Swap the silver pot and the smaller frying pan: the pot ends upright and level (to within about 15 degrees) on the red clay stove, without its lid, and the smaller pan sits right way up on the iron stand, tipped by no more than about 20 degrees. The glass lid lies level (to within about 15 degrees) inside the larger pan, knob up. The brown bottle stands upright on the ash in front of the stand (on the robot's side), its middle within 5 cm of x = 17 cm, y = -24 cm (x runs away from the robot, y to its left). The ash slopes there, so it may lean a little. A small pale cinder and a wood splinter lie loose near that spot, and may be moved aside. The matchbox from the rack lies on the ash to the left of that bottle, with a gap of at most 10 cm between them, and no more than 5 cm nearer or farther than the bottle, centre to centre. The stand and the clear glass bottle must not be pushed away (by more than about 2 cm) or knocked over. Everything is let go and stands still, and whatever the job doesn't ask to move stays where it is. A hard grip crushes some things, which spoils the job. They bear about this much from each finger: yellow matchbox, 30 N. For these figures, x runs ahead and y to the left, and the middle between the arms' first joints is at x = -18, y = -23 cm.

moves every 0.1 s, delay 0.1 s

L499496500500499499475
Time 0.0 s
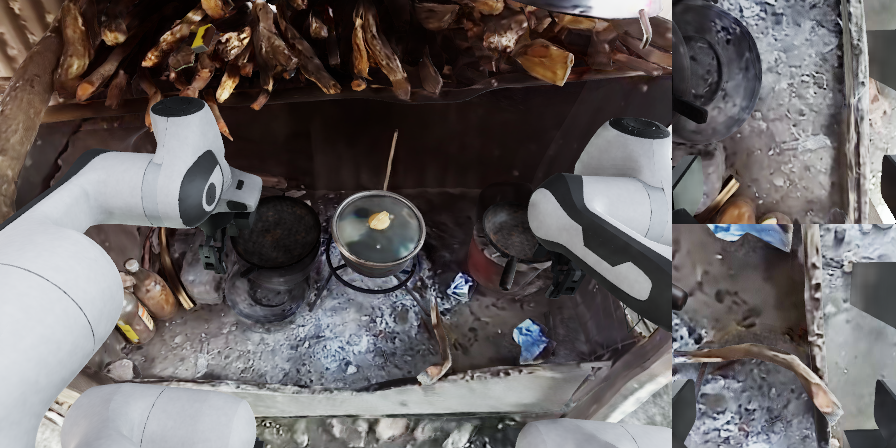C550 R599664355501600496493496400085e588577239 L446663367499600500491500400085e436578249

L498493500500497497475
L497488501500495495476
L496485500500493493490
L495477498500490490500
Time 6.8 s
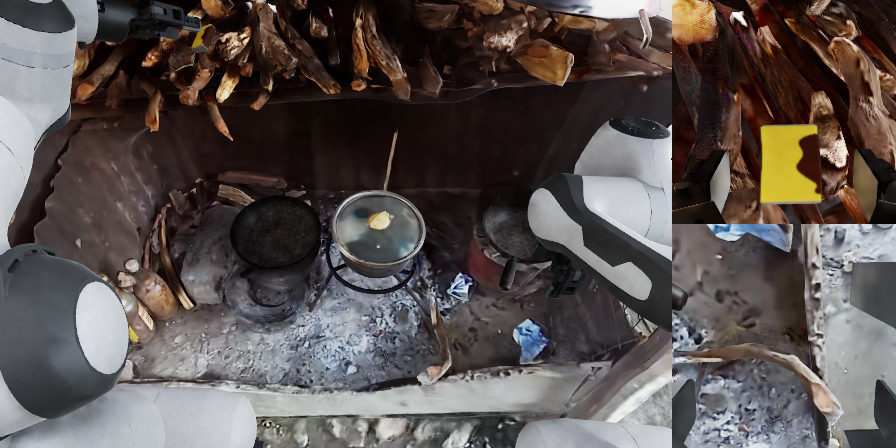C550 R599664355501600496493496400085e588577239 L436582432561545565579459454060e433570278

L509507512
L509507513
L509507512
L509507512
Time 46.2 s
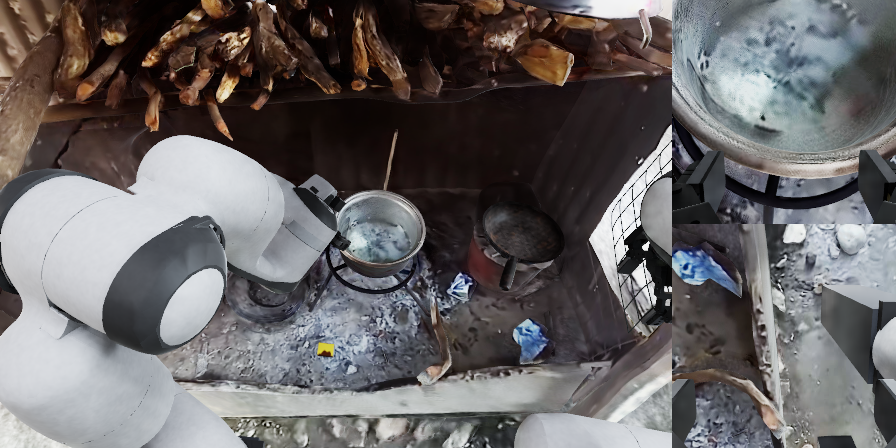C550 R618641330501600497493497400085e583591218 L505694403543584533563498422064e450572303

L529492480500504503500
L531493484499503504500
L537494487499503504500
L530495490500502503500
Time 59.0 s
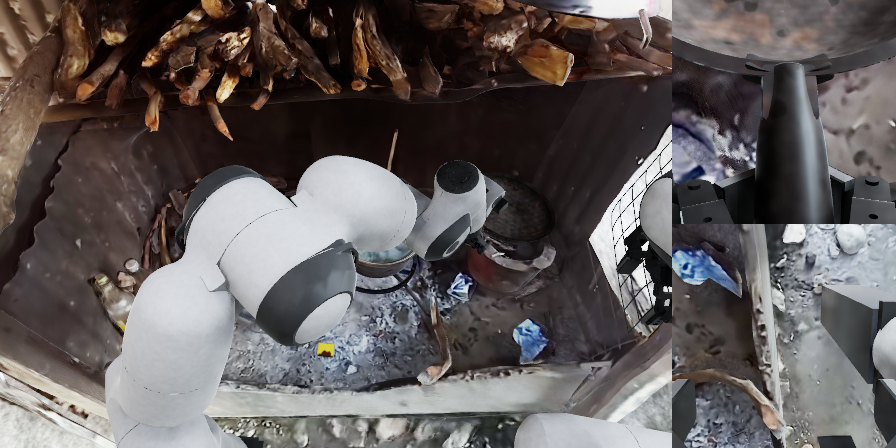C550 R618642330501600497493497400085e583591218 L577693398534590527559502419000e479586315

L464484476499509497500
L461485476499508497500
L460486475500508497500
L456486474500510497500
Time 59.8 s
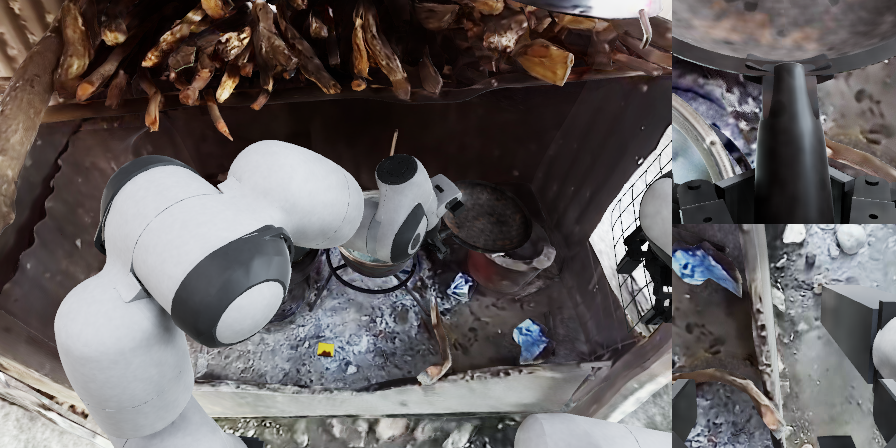C550 R617642331501600497493497400069e584591218 L555689392538590520547500412000e463576309

R492507508501498500491 L463488478500506498500
R488512513502498500500 L461488478500506498500
R484516516503497500500 L459488477499506498500
R479520520504496501500 L455489477499506498500
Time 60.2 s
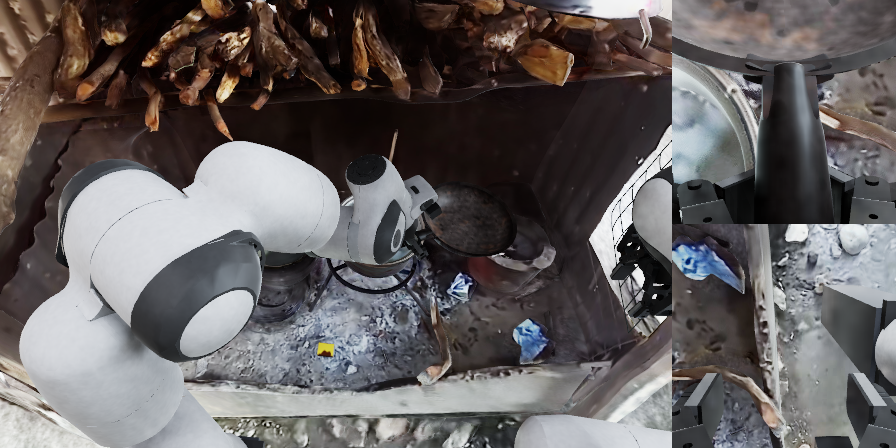C550 R616643333502600497496497400060e586590219 L543688390540590519542501409000e457574304

R481518516503497501500 L463489479499505498500
R476521519504496502500 L461489481499504498500
R472523522505496502500 L458489482499504498500
R468527527505495502500 L454490483499504498500
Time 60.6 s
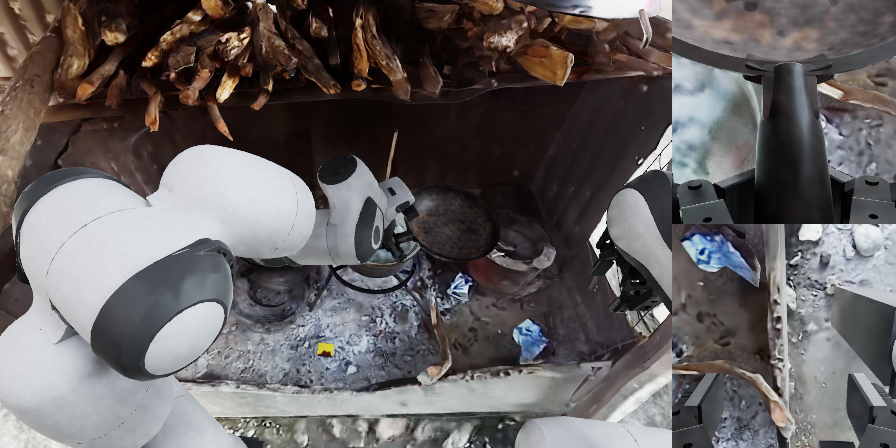C550 R611648338502600500501500400060e588589220 L531688389540590518540501408000e451572299

R473523521504496502500 L463491484499503497500
R472524522504496502500 L462491484500503497500
R471524524505495503500 L461491484500502497500
R468527527505495503500 L456491485499502497500
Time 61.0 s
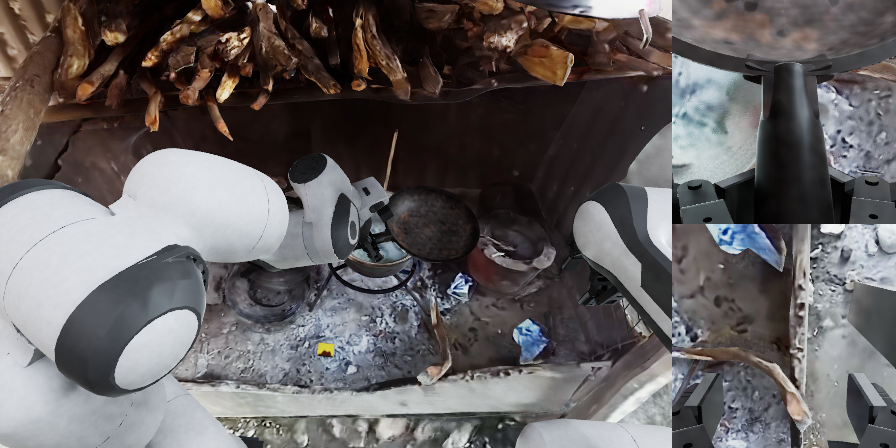C550 R604654345502600504506504400060e590587223 L519688389539590518539502408000e446570295

R473523521504496503500 L465491485499502496500
R472523521504496503500 L464491487499501496500
R470524523504496503500 L463492488500501496500
R467526526505495503500 L459493488500500496500
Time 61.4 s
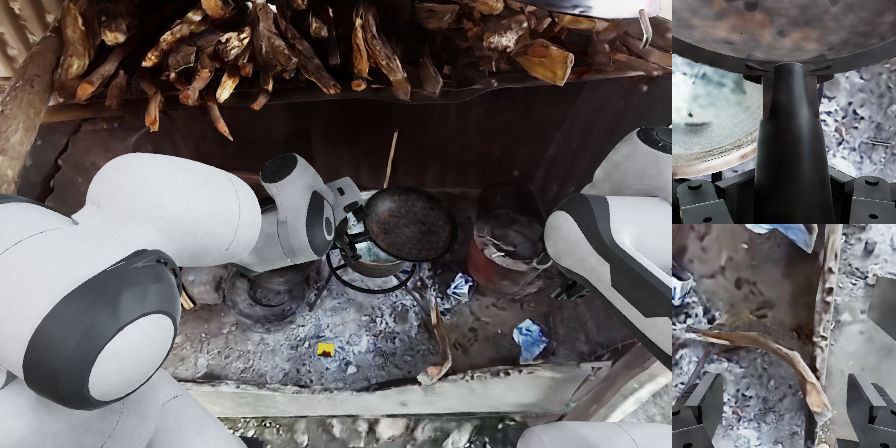C550 R597660352500600508512508401060e592584227 L507688389539590518540501408000e441570292

R473522520503496502500 L468493488500501496500
R472522521503496502500 L466492488500500496500
R470522523503496502500 L465492489500500495500
R467524526504496503500 L460493490500500496500
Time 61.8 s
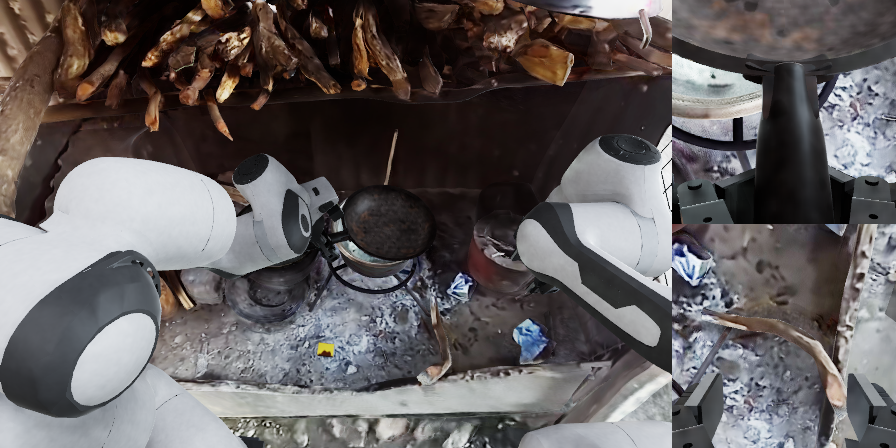C550 R589665359500599511518511402060e593580234 L495689390538590519542501409000e438570289

R473521520503497503500 L469493489500501496500e488501475
R472522520503497503500 L468493489500501496500e489501475
R470522522503497503500 L467493489500501496500
R466522525504496503500 L463493491501500496500
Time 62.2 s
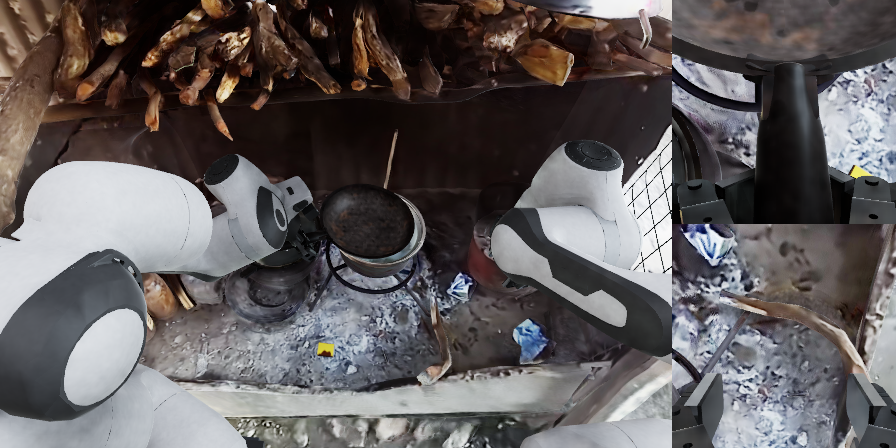C550 R581671365498599514522514404060e594576242 L482690391538590519544501410000e435570287

R472518520503497502500 L473492490501500496500
R471518521502497502500 L471492490501500496500
R469517524503497503500 L469492490501501496500
R465517528503496503500 L463493491501501496500
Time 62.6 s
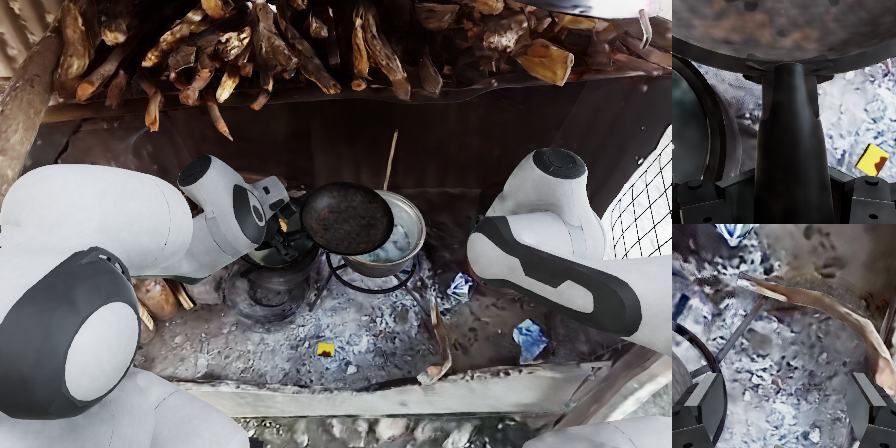C550 R573677370497599516527517405060e593573251 L471690393538590521547501412000e434570285

R472514523502497503500 L471493490501502496500
R470516524502497503500 L470493491501501496500
R468516526502497503500 L469493491501501497500
R464518529503496503500 L465494492501501497500
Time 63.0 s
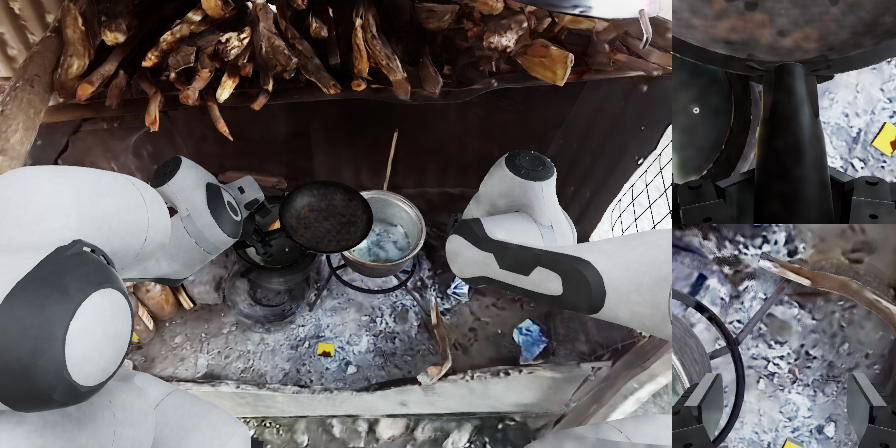C550 R564681376495598518532519407060e591571261 L459691394538590522549501413000e432570284

R471514523502498503500 L474493491501502496500
R470515524502497503500 L472492493501502496500
R469516526502497503500 L471492495501501496500
R467516528503497503500 L468491497501501496500
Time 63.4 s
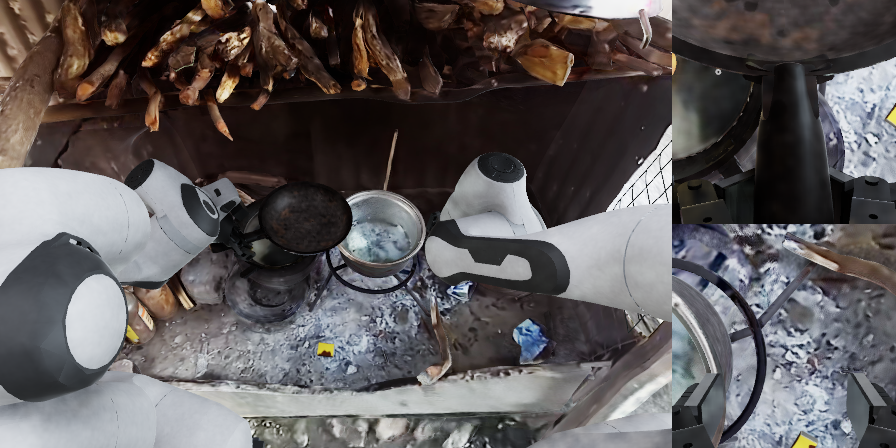C550 R556686382494598520536520409060e589570272 L447692393537590522551500414000e431570284

R472513524503498503500 L475491498501501496500
R474512523503498503500 L478491499501502496500
R478510521502498503500 L483493500501502497500
R481508519503498502500 L486494500501503497500
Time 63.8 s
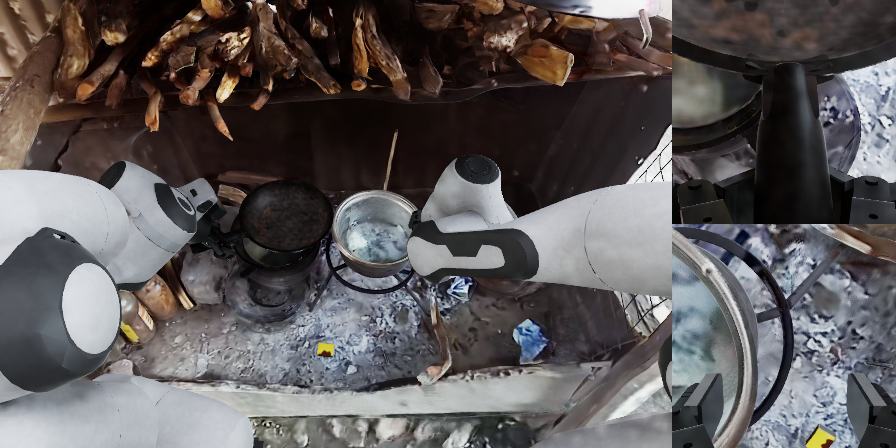C550 R548691388492598521539522411060e586570281 L437691394538589524553501415000e429570284

R484506517503498502500 L488495500500503497500
R487505515503499502500 L491496500500503497500
R489503513 L493497500499503498500
R491502512502499501500 L494498501499503498500
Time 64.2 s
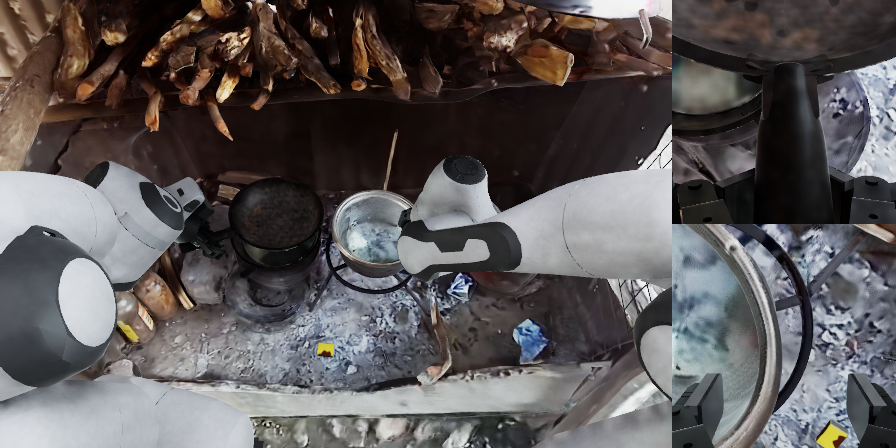C550 R543693391490597521541523412060e585571286 L432691394538589525554501416000e429570283

R492501512 L495499501499503498500
R492501512503499501500 L495500501499503498500
R492501512503499501500 L495500501499503498500
R494500510503499500500 L498500500499504498500
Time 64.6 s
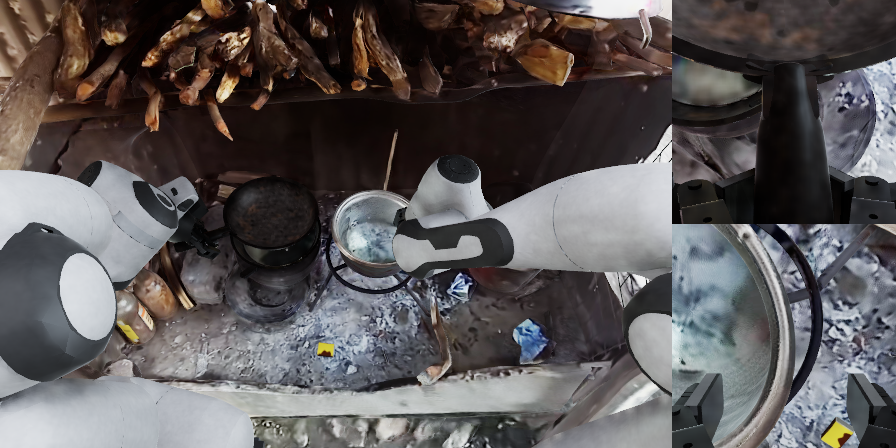C550 R541694393489597521541524412060e584571289 L429691394538589525554501416000e429570284

R497499509 L501499500500504498500
R499498508 L503499500500504498500
R500497507 L504498500500504498500
R500497506 L505498500499503498500
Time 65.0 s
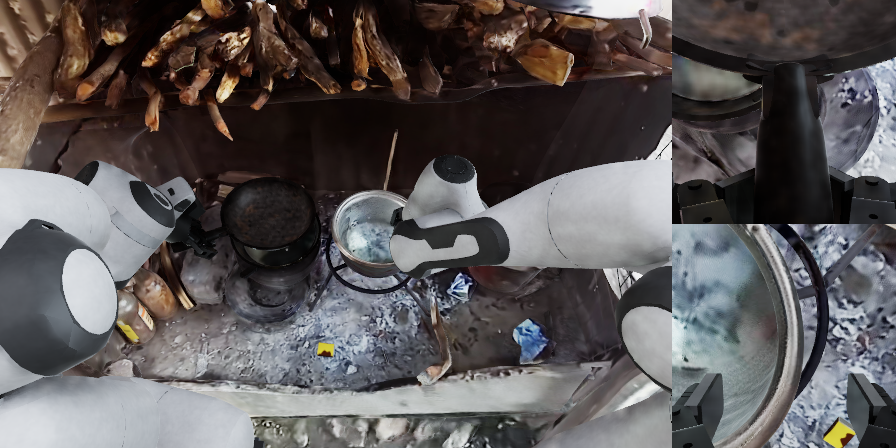C550 R540695393489597521542523412060e584572290 L428691394538589525554501416000e429570284

R500497506 L505498500499503498500
R501498505 L504499500500503498500
R501499504 L503499501
R502500503 L502500501
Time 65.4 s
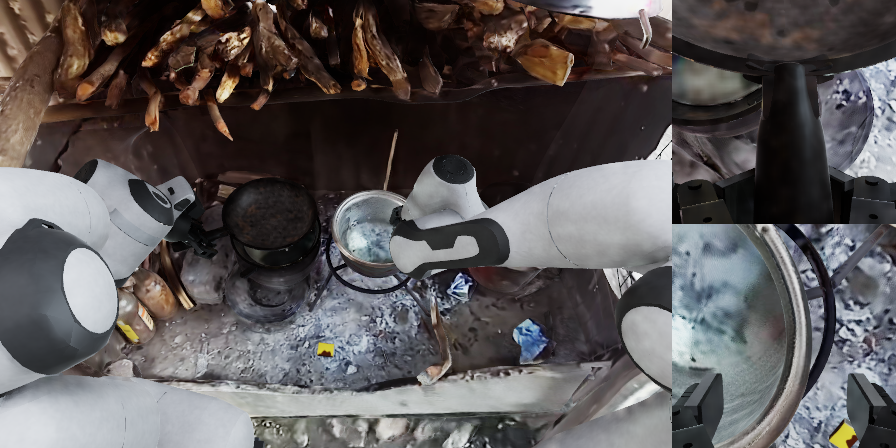C550 R539694394489597523542525413060e584572290 L429691394539589524551500414000e429570285

R502500502 L502500501
R502500501 L502500501
L502500501
L502499501
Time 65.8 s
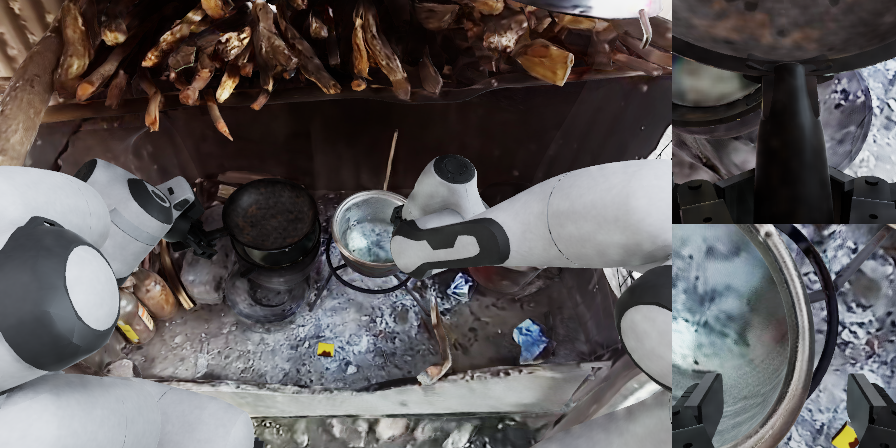C550 R540694395489597523542526413060e584572291 L429691394540589524551500414000e429570285

hold
hold
hold
hold
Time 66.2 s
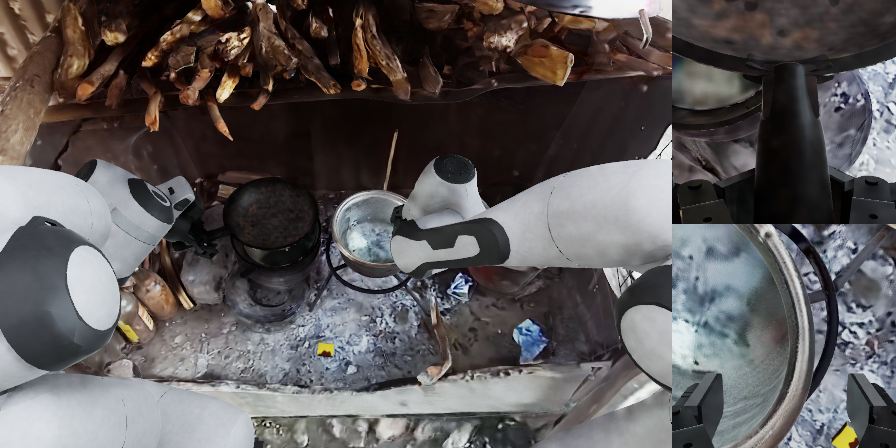C550 R540694395489597523542526413060e583572291 L429690394540588524551500414000e429570285

hold
R500509501
R500517503
R500527505
R500535506
R499538507
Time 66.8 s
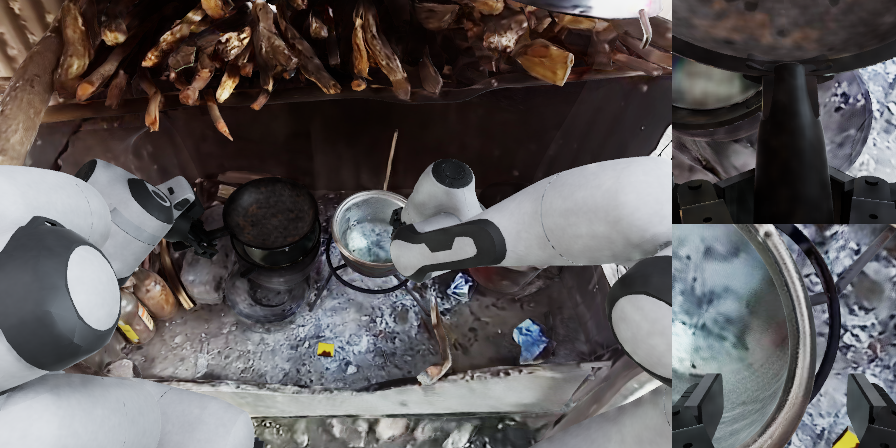C550 R540699396489597524543526413060e583573295 L429690394540588524551500414000e429570285

R498539508
R498537509
R498534511
R498529511
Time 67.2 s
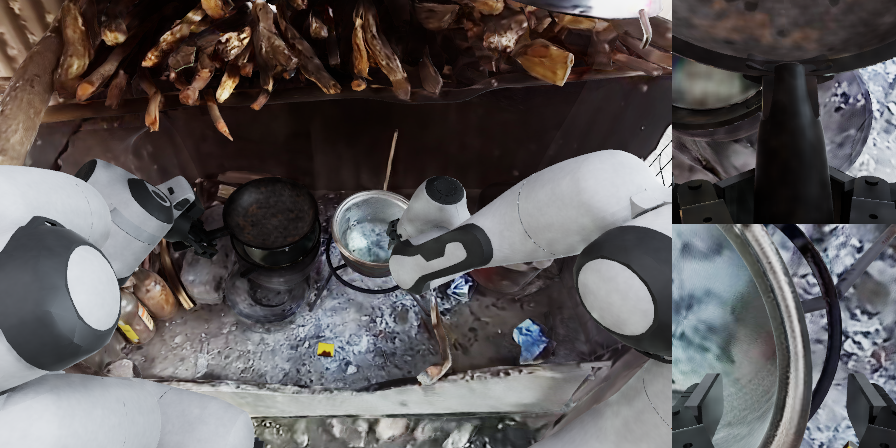C550 R539711397489597523543525413060e581577305 L429690394540588524551500414000e429570285

R498525510
R498519508
R497514506
R498507504
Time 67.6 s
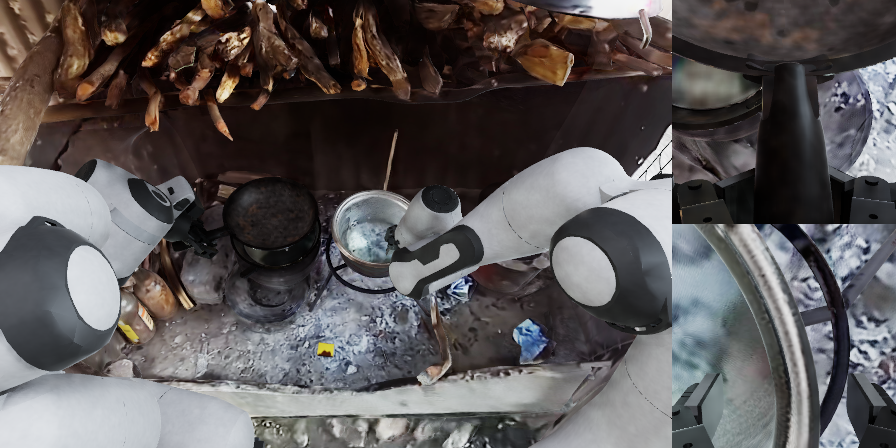C550 R539718399489597523542525413060e580580312 L429690394540588524551500414000e429570285

R498502503
R499499502501501500460
R500498502501501500460
R500499501501501500460
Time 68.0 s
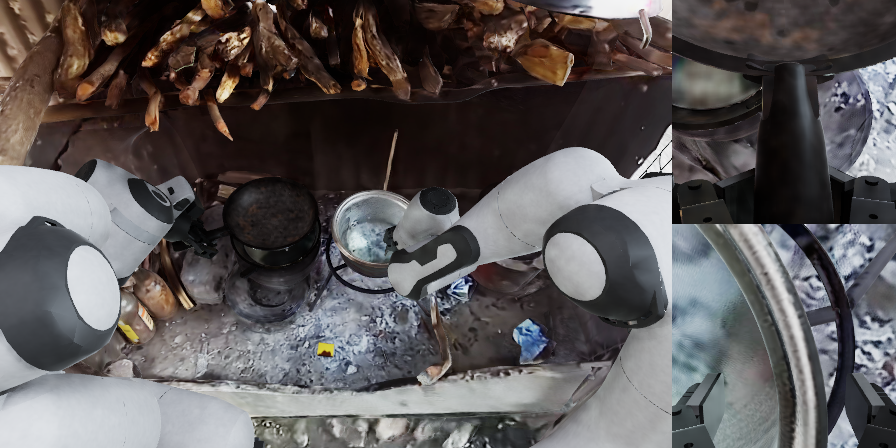C550 R538719400489597523542525413044e579581313 L429690394540588524551500414000e429570285

R501499501501500500460
R500499500500500500472
R500499500500500500482
R501498502501500500490
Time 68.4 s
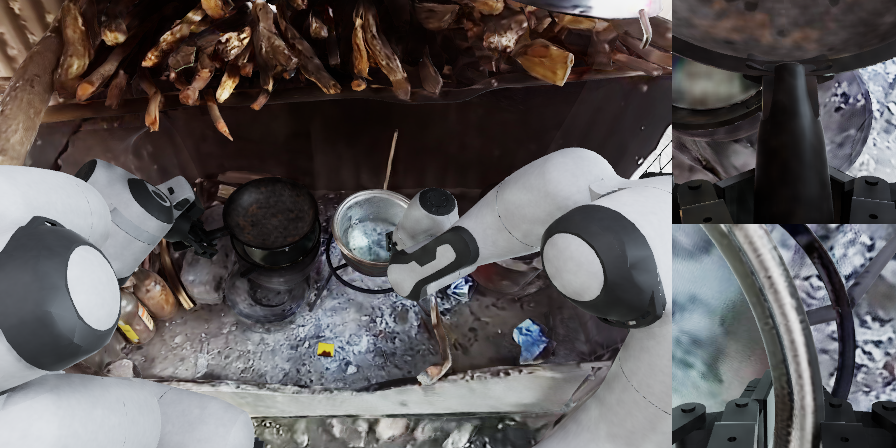C550 R538719400489597523542525413009e579581313 L429690394540588524551500414000e429570285

R502498502501500500491
R502498502500500500491
R502498502
R502498502
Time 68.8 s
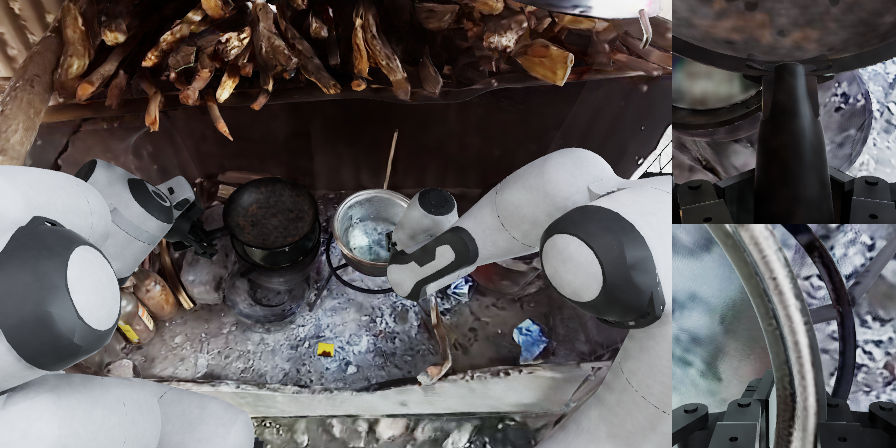C550 R538719400489597523542525413009e579581313 L429690394540588524551500414000e429570285

R502498502
R502498502
R502489502
R502480502
R502469502
R502458501
R502459501
R501461502503500501491
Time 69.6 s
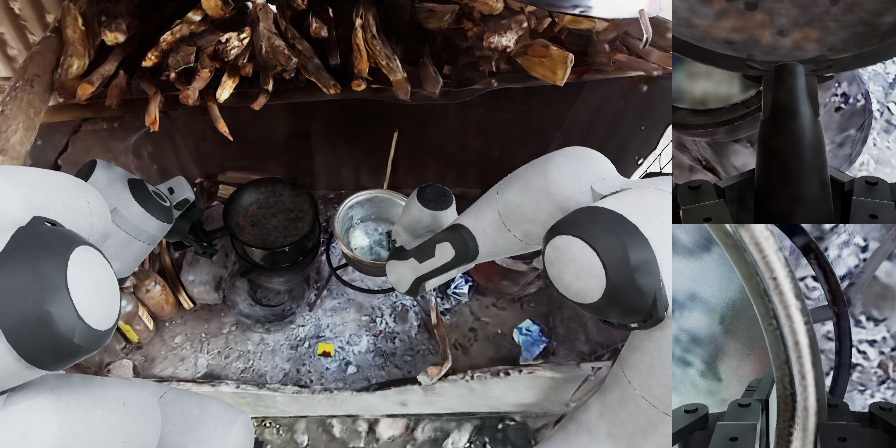C550 R538717399491597520542522412009e579580312 L429690394540588524551500414000e429570285

R500467502503499502491
R500473501503499502491
R500476500503499502491
R500477500503499502491
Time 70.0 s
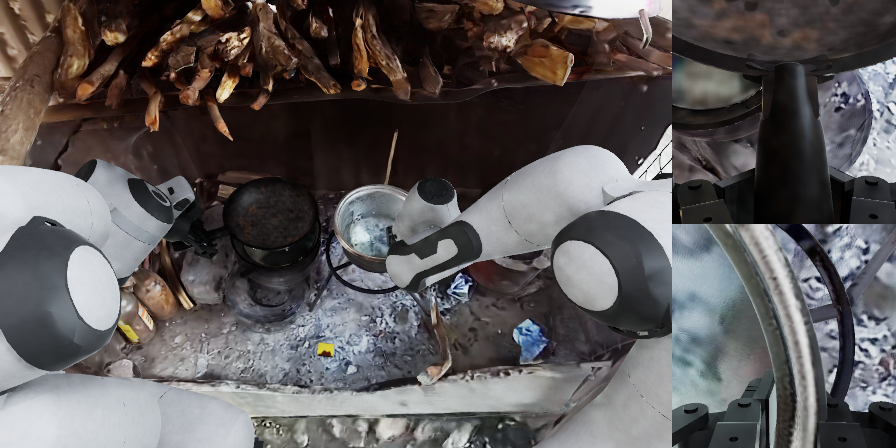C550 R538714400490597521542523412009e580579309 L429690394540588524551500414000e429570285

R501478500
R502481499
R502486499
R501492499
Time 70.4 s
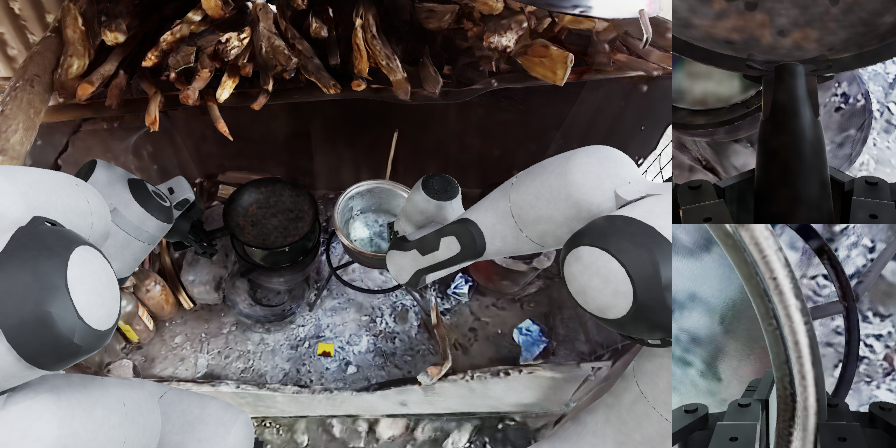C550 R538709400489597523542526413009e581577307 L429690394540588524551500414000e429570285

hold
R499502501
R499504502
R499504503
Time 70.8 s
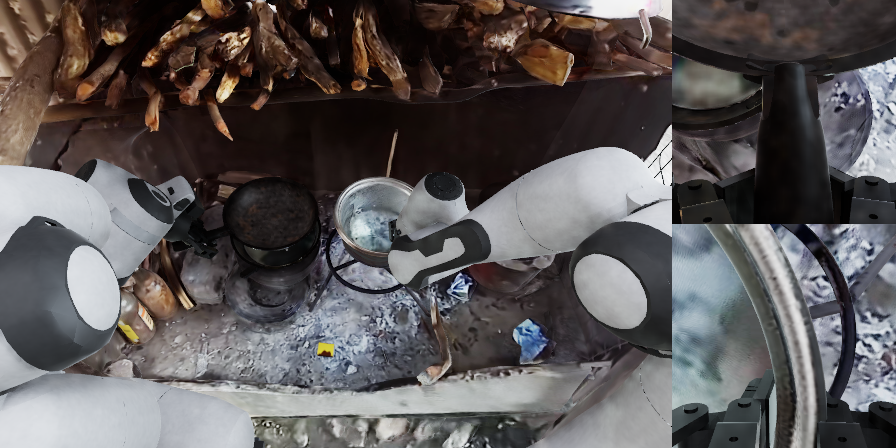C550 R539708399489597524542526413009e581576304 L429690394540588524551500414000e429570285

R498503503
R498503503
R506503504500501500491
R514503506
R529502508500502500491
R541502509501503500491
R535501507
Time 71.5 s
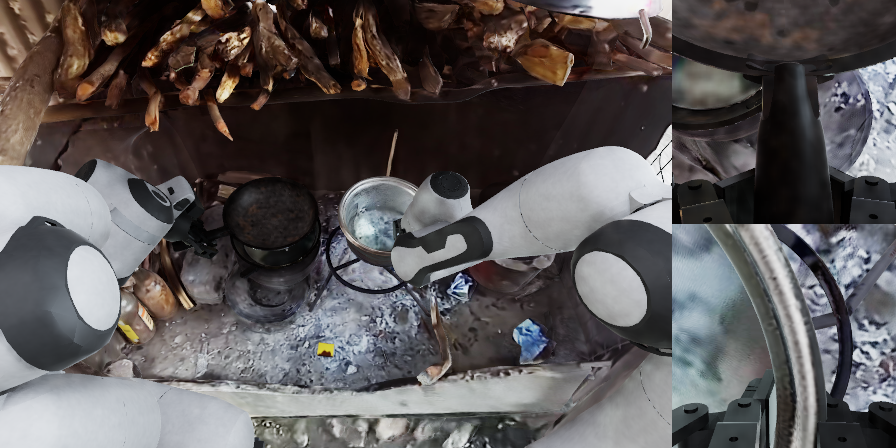C550 R545708401489597523541526412009e583576305 L429690394540588524551500414000e429570285

R537499505502503499491 L505502501
R538497505503503500491 L509504501
R540496504503503500491 L513505502
R546494505503504500491 L520509503500499499500
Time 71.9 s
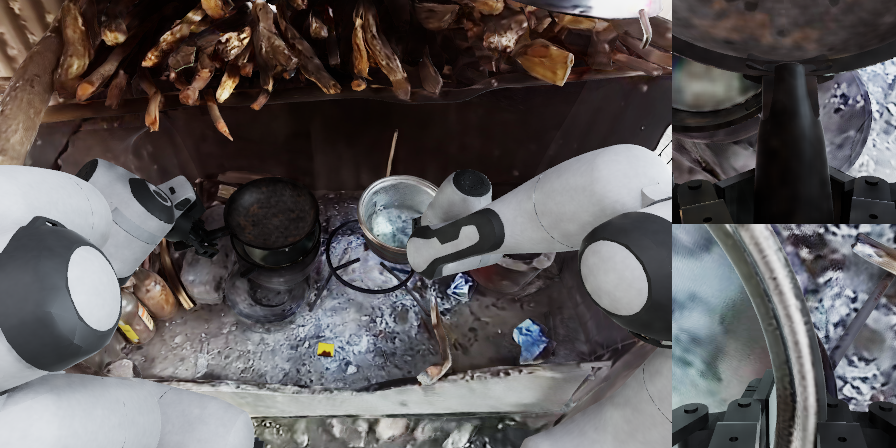C550 R556710403490597524538526411009e585576305 L430690395540588524551500414000e429570285

R549493505503505499491 L526513503
R550492505503506499491 L529517503
R549492504503507499491 L535523503498499500500
R548492503502507500491 L538527504
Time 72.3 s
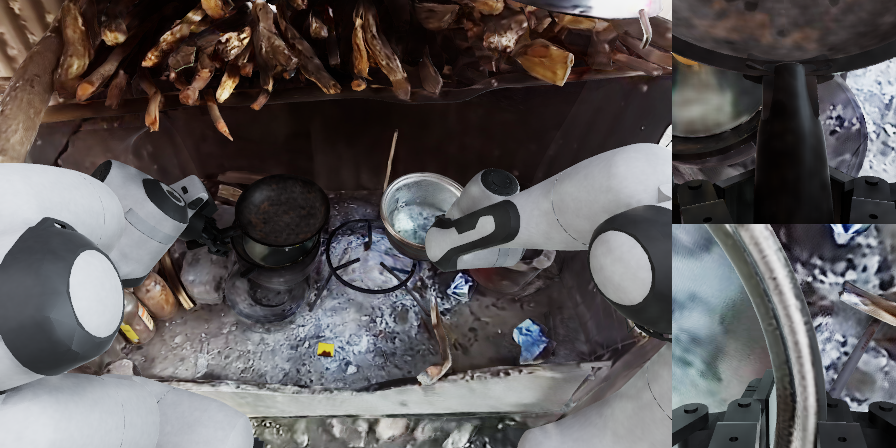C550 R571710405492596525533527409009e589576305 L439691396543587525551500414000e430570287

R547492503502508500491 L541530505497498501500
R547492504502508500491 L541532506498499501500
R546493504502508499491 L541533507
R546493504502508499491 L540533507498500502500
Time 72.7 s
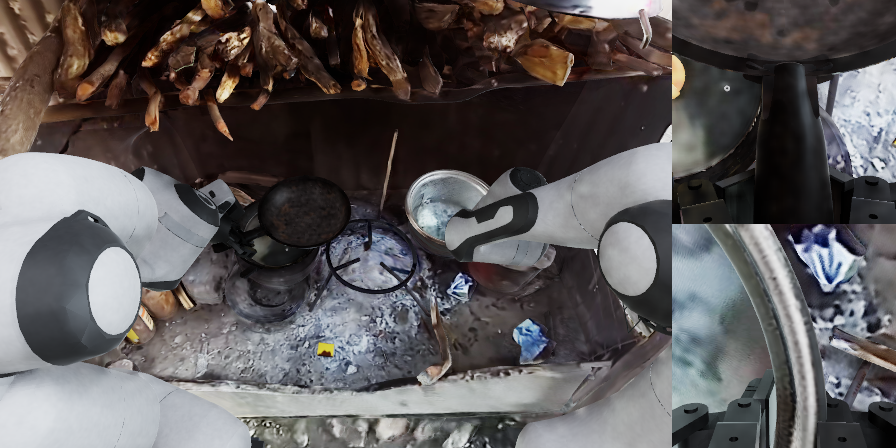C550 R586709407494596526525527407009e591576305 L453696397544586526553498415000e433570292

R533493504501506499491 L527527506498500503500
R533493505501506500491 L527526509498500503500
R534493507501506500491 L529525512499499502500
R539493509501507500491 L534526514
